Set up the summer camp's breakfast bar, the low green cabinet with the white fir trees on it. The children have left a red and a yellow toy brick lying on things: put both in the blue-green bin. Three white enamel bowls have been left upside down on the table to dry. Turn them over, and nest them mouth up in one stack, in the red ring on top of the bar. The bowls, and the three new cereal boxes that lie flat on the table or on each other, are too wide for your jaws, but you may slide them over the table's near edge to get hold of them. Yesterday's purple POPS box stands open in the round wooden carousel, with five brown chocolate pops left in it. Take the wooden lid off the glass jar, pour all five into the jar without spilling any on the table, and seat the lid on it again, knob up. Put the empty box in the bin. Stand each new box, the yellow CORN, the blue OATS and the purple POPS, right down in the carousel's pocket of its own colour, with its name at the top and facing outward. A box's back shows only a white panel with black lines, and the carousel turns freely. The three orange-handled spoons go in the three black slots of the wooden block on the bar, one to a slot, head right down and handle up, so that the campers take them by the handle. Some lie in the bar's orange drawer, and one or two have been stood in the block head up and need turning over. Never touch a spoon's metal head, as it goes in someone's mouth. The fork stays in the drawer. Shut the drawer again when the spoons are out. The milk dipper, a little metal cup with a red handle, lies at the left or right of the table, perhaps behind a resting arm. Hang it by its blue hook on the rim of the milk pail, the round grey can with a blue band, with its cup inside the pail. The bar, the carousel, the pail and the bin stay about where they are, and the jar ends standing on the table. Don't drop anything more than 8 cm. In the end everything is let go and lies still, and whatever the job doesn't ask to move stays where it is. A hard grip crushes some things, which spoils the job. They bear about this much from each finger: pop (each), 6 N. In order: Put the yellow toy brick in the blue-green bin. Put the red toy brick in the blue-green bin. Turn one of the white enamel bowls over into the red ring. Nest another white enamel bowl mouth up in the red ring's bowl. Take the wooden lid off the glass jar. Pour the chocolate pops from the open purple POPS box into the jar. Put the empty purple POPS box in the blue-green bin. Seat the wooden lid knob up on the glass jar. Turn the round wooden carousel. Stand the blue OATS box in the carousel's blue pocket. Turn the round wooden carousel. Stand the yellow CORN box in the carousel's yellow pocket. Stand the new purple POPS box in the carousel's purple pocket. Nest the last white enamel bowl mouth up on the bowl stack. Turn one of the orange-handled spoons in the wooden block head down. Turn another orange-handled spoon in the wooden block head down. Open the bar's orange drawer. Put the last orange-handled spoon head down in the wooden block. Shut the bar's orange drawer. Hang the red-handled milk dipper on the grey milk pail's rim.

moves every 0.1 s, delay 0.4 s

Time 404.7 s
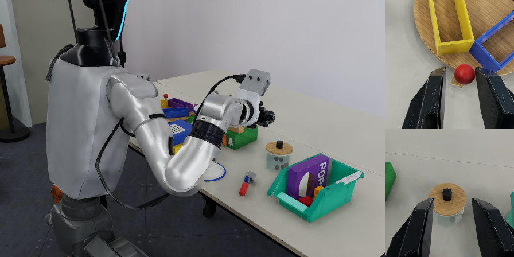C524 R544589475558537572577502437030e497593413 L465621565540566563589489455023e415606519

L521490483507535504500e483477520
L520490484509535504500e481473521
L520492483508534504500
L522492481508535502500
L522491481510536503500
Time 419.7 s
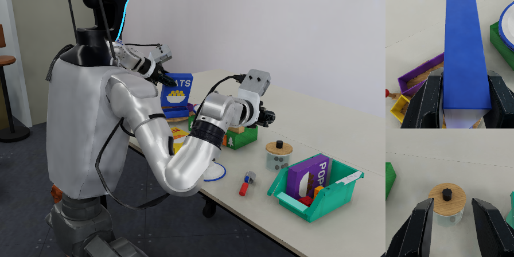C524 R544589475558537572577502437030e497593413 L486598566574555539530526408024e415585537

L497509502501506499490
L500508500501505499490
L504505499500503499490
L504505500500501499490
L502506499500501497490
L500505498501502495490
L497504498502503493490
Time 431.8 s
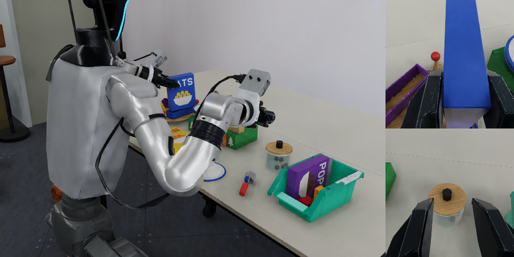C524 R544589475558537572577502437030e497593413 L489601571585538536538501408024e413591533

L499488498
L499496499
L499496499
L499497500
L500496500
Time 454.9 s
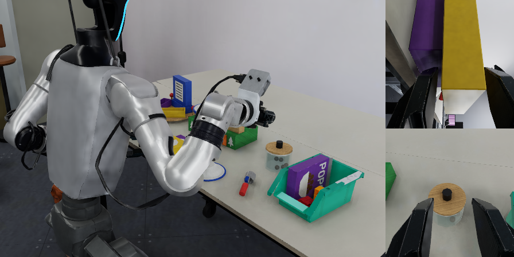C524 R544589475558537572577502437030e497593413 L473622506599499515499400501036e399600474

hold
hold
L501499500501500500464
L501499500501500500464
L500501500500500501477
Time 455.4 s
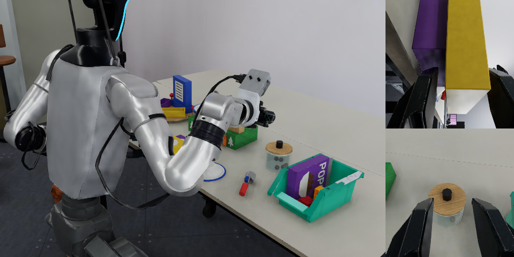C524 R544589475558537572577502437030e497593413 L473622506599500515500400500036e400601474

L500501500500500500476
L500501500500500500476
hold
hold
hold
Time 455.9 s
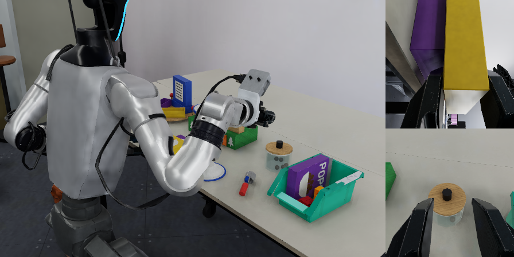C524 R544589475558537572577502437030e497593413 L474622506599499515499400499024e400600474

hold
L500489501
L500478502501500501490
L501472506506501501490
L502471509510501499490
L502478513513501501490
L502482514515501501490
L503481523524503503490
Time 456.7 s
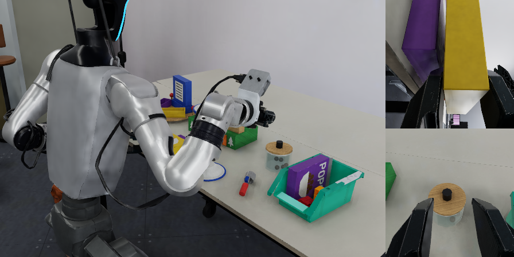C524 R544589475558537572577502437030e497593413 L474618507599502514502400498024e399600474

L504479531533504506490
L504478541541504509490
L504478545543504510490
L503481547543505513490
L502483549544505514490
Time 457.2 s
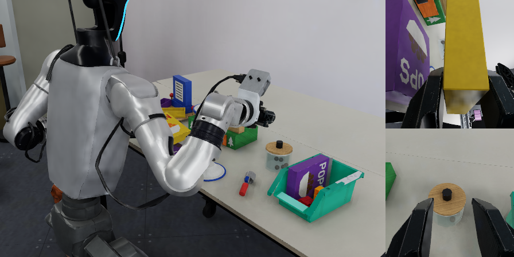C524 R544589475558537572577502437030e497593413 L475611514599503510506405469024e398602482

L502485550543506516490
L501488553542505517490
L500486553540507520490
L499485554540507521490
L499482553538507523490
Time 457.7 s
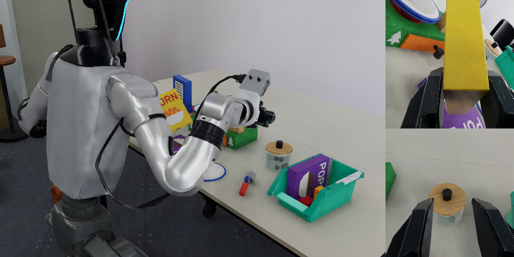C524 R544589475558537572577502437030e497593413 L478604533598518505514446417024e397601507

L499483551535506525490
L499485544529505522490
L499488538523503517490
L500497529515501510490
L502501526511500506490
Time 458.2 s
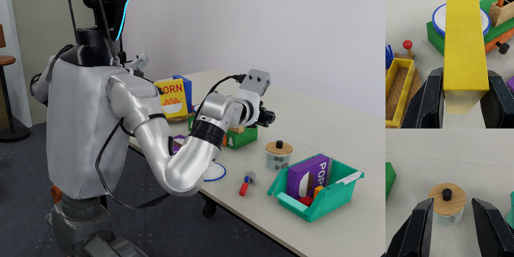C524 R544589475558537572577502437030e497593413 L479599553588547509507506400024e400587528

L502499518506499502490
L502491513505499499490
L500489509504498498490
L499489509503498498490
L499489509503498498490
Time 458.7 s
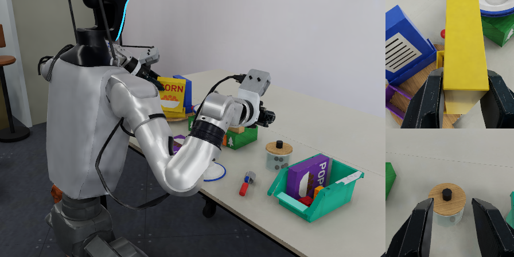C524 R544589475558537572577502437030e497593413 L479601563578562514497525403024e405577535

L499489509503498498490
L499489508503498498490
L500490505503499498490
L501493502
L501496501
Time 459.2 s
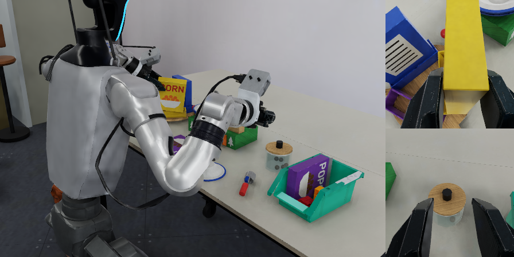C524 R544589475558537572577502437030e497593413 L479601564578561515498526403024e405577536

L501498500
hold
hold
hold
L502502500501497500490
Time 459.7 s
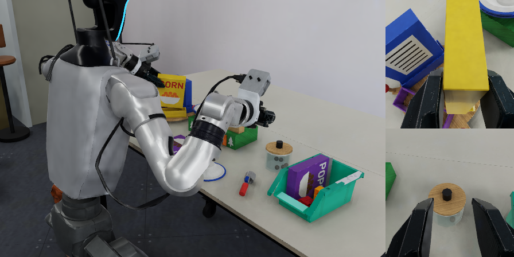C524 R544589475558537572577502437030e497593413 L479599565578560517499528404024e405577536

L504505499502494499490
L503509498501494500490
L502511497500497500490
L502510497
L504510496498501500490
L503506496
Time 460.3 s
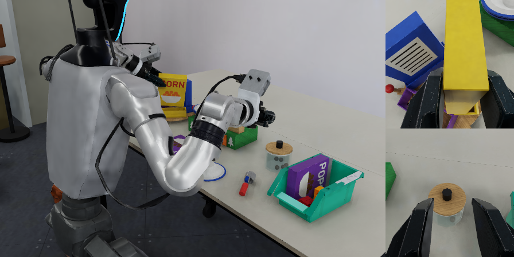C524 R544589475558537572577502437030e497593413 L480599566578558523504532405024e405578536

L502504498
L501503499
L501503499
L500503498
L500503498
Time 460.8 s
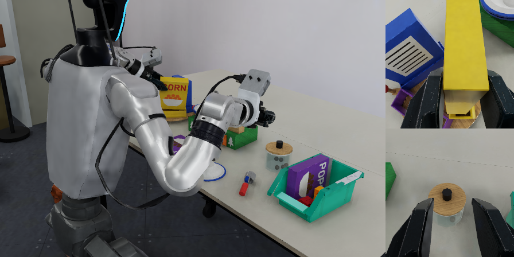C524 R544589475558537572577502437030e497593413 L481601565578558523505531405024e406579535

L500503499
L500502499
L500502499
hold
hold
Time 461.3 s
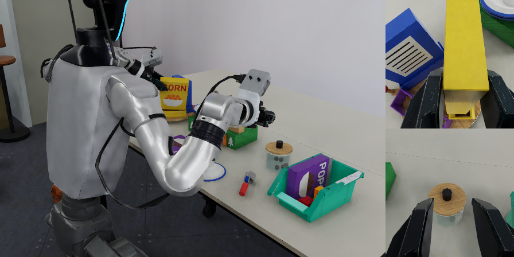C524 R544589475558537572577502437030e497593413 L481602565578558523505531405024e406580535

L498502500500499498490
L497503500500499496490
L497502500501501493490
L497499500502502492490
L498498500501502493490
L499498501500501495490
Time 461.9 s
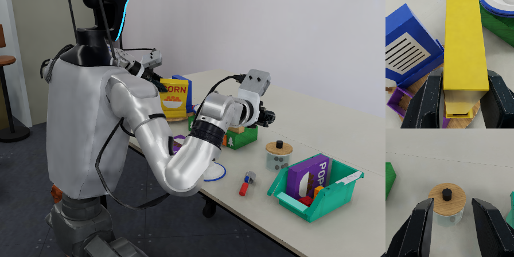C524 R544589475558537572577502437030e497593413 L480604565578558523506529405024e405581534

L500498501499500497490
L500498501498499498490
L500498501497499499490
L500499502496499499490
L500499503495500499490
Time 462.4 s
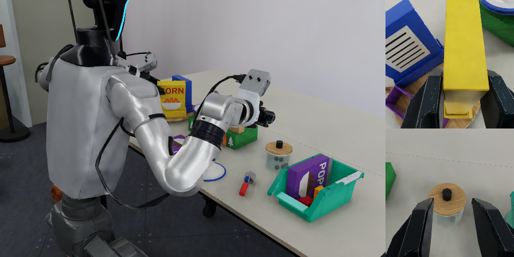C524 R544589475558537572577502437030e497593413 L479604565583552522507529405024e403583532

L500499503494500499490
L500500503493500499490
L500501504492500499490
L499503505490500499490
L499503506488500499490
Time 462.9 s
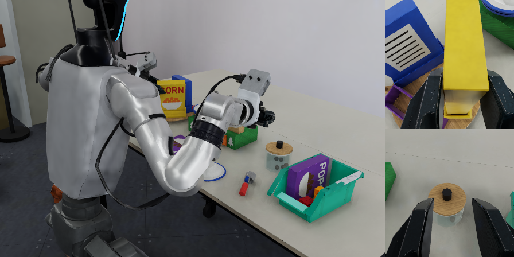C524 R544589475558537572577502437030e497593413 L479604566583552520508525403024e403583532

L499504507487499499490
L499505508486499499490
L499509506489499499490
L499512505491500500490
L500508502496500499490
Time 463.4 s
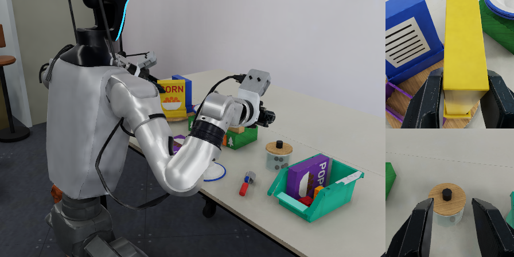C524 R544589475558537572577502437030e497593413 L479605568584553513509511401024e406583534

L500502501
hold
hold
hold
L500499500500500500514
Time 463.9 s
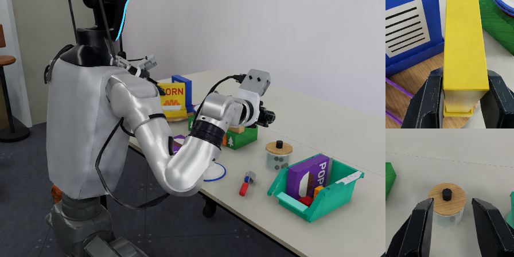C524 R544589475558537572577502437030e497593413 L478608570584553508510500400024e408584535

L500499500500501500511
L500499500500501500509
hold
hold
hold
hold
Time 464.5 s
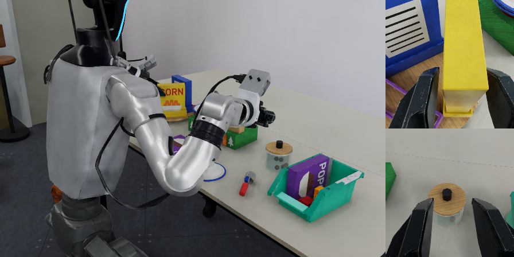C524 R544589475558537572577502437030e497593413 L478608570584553508509500400034e408584535

hold
L492492499
L485483498
L479474496
L479469495
L486475492499503498500
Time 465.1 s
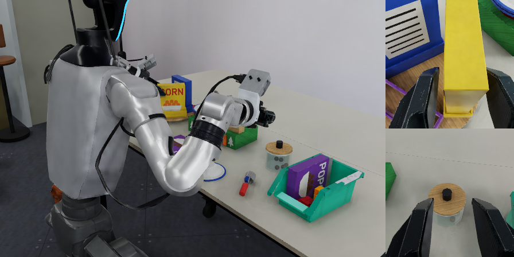C524 R544589475558537572577502437030e497593413 L477608571584554508509500400034e407582535

L495479491501505497500
L505489486502509497500
L511494483503512498500
L522500471506521498500
L529507459509529499500
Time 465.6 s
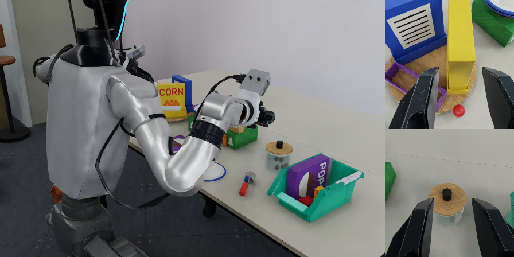C524 R544589475558537572577502437030e497593413 L470598569584554507507501400034e402577534

L536514448512535499500
L538519442513537501500
L538525438514536502500
L536530438515534504500
L534534439515531505500
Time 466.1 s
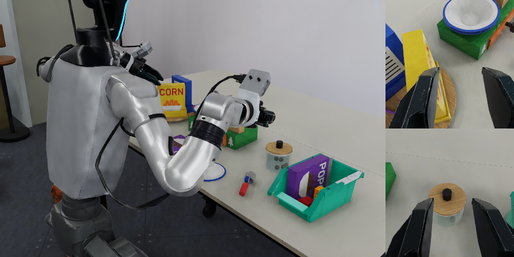C524 R544589475558537572577502437030e497593413 L480597556585550484475512404034e406579535

L533535440516528505500
L530538443515525506500
L528537445515523505500
L522530458512517504500
L516524469510512503500
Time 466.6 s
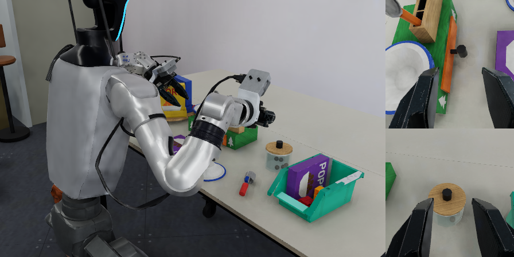C524 R544589475558537572577502437030e497593413 L497606529568559457432530433034e421585538

L508514484506506502500
L504507492503502501500
L502502497
L503499496
L502498495
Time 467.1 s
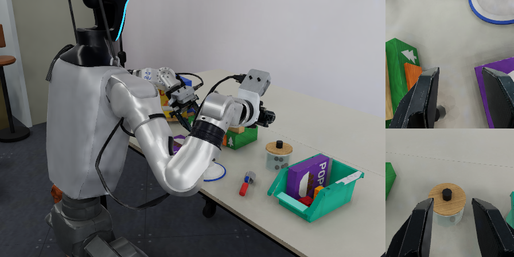C524 R544589475558537572577502437030e497593413 L506618512553570452416535458034e435588536

L502498496
L502498497
L501499498
hold
hold
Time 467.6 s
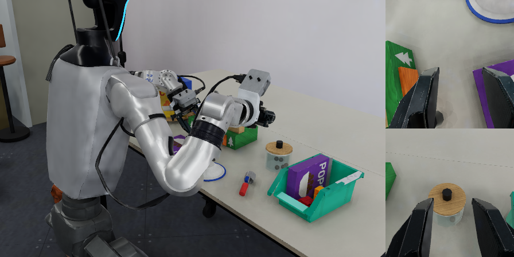C524 R544589475558537572577502437030e497593413 L506619512553571453416535458034e436589536

hold
L505510504499501500485
L509519508499501501485
L512525512500500501492
L511526514
L507517510
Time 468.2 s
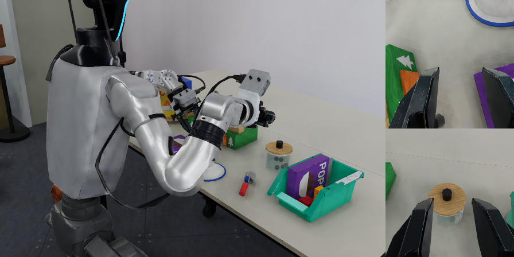C524 R544589475558537572577502437030e497593413 L507619512553570452416535459028e437589535

L503508506
L495501497500502500500
L489500490500503500500
L484499485500507500500
L482500483500510500500
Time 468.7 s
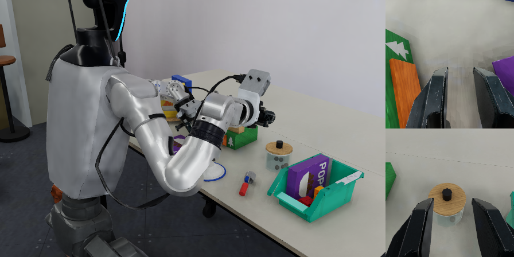C524 R544589475558537572577502437030e497593413 L511628516552571453416534458020e440591533

L481501481499513500500
L479501480499514500500
L480501481499513501500
L480500481499513501500
L487501487499508501500
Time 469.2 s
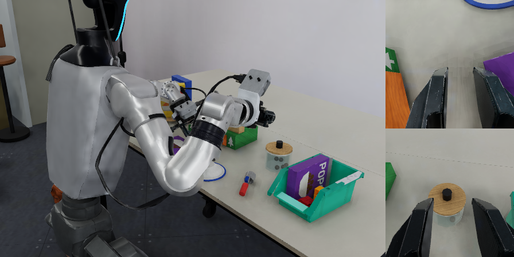C524 R544589475558537572577502437030e497593413 L505627510548571448412535467020e437591534

L492501493499504501500
L496501497
L497501499
L497502499
L497502499
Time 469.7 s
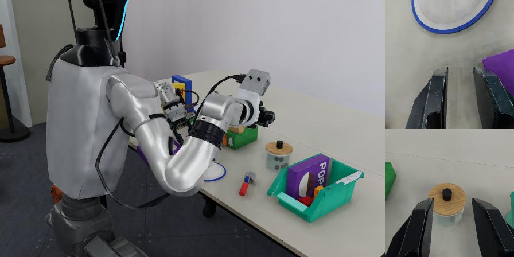C524 R544589475558537572577502437030e497593413 L500627505540571442409536480020e435591535

L498501499
hold
hold
hold
hold
L503490502
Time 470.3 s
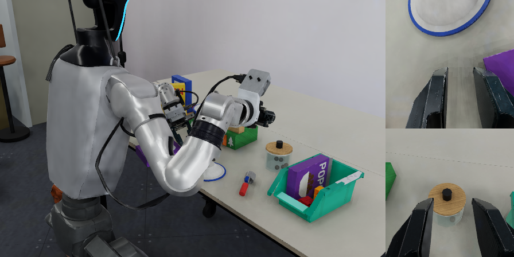C524 R544589475558537572577502437030e497593413 L499627504539570441408535480020e435591535

L506480503
L504472503501501498500
L501468502501501497500
L491474499502504493500
L484481497503507489500
L467488497506511478500
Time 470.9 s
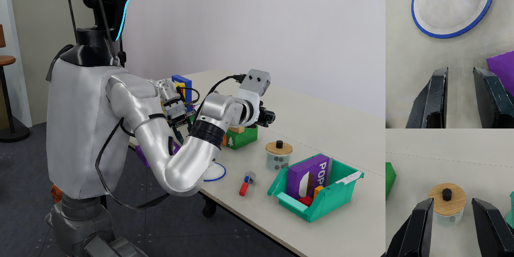C524 R544589475558537572577502437030e497593413 L499623505538571441408534481020e434590536

L457489497509514469500
L454490500511512464500
L459488501510510462500
L466491505508506465500
L471493507507503469500
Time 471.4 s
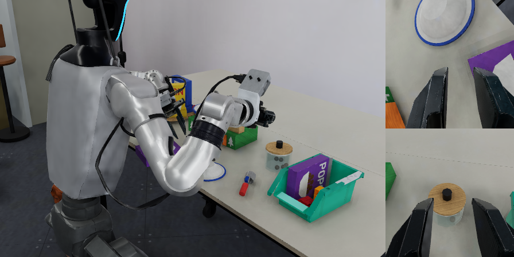C524 R544589475558537572577502437030e497593413 L487618506546567441414551492020e422586537

L475495510506500471500
L476498514505497473500e473503478
L477501514505496474500e477513475
L477504515504496475500
L476510512505496476500
